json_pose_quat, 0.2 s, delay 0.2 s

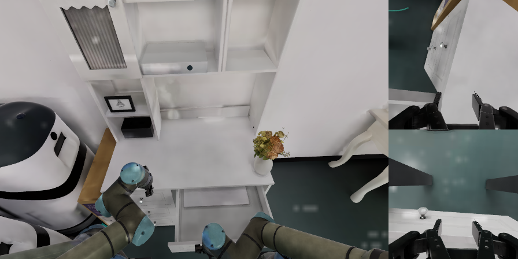R 93 -44 19, 4 0 -100, -5 100 -1, 53. L 369 240 152, 37 3 -93, 90 25 37, 52. Camera -75 13 988, 69 -1 -72, -4 -100 -2
{"right": {"position": [0.093, -0.044, 0.019], "rotation": [0.021, -0.024, 0.999, -0.003], "gripper": 0.053}, "left": {"position": [0.369, 0.240, 0.152], "rotation": [0.141, 0.599, 0.778, 0.130], "gripper": 0.052}}

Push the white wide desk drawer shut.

{"right": {"position": [0.084, -0.041, 0.014], "rotation": [0.017, 0.003, 1.000, 0.001]}, "left": {"rotation": [0.141, 0.599, 0.777, 0.130], "gripper": 0.053}}
